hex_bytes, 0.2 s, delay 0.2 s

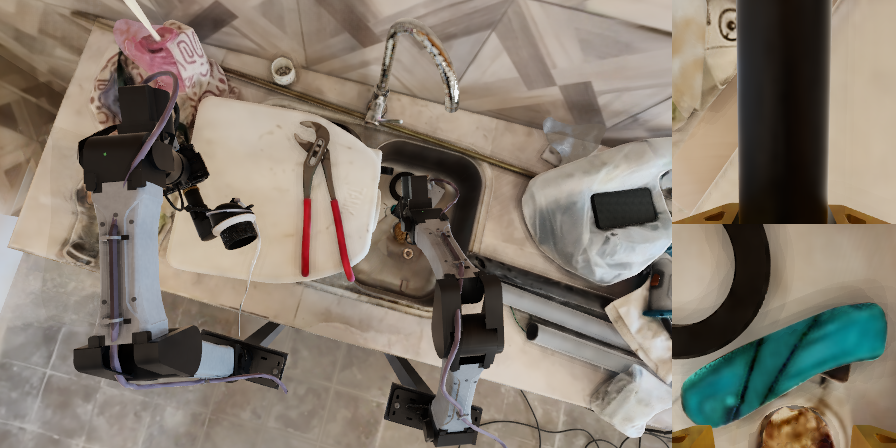R 209 954 153, 17 95 25, 84 -1 -54, 46. L -288 647 179, -20 96 18, 90 10 43, 27. Camera 858, 0 99 13, 100 0 0

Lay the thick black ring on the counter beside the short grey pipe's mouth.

84A7CF81C7E17FB81A821800800800800800800FFF
